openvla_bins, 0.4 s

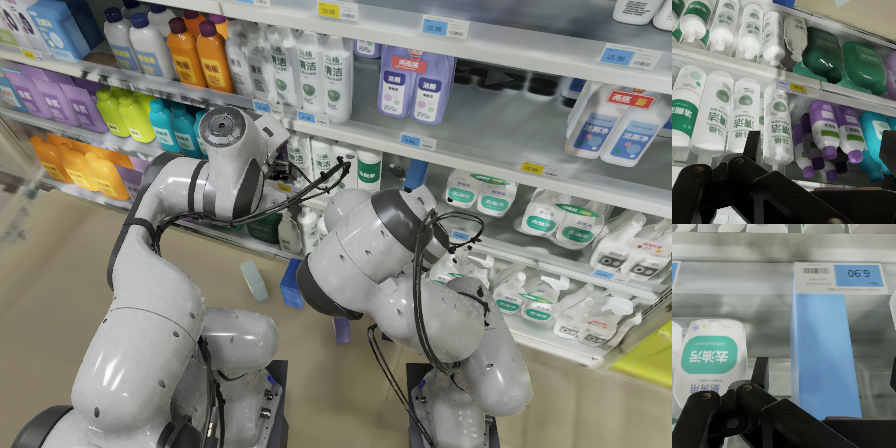R 207 -50 1265, 26 -13 96, -94 -26 22, 89. L -158 -100 991, 3 13 99, -100 -2 3, 89. Camera 1559, -3 -60 -80

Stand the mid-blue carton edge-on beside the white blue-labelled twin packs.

128 128 128 128 128 127 255 128 128 128 128 128 128 255
